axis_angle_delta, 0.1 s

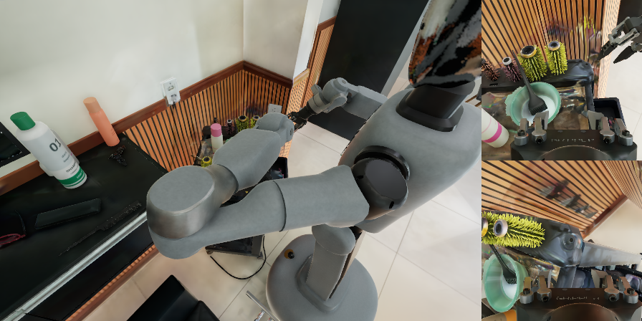R 434 -195 89, 51 29 -81, -49 -67 -55, 57. L 400 16 185, 48 -51 -72, -81 -58 -13, 57. Camera 7 566 785, 46 -50 -74, -73 -68 1

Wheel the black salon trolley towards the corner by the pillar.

right position: 0.0 1.1 -0.4; rotation: 0.34 0.83 -0.45 5.5; gripper: 5.6
left position: -0.3 -2.0 -1.3; rotation: 0.98 -0.20 0.00 4.5; gripper: 5.6
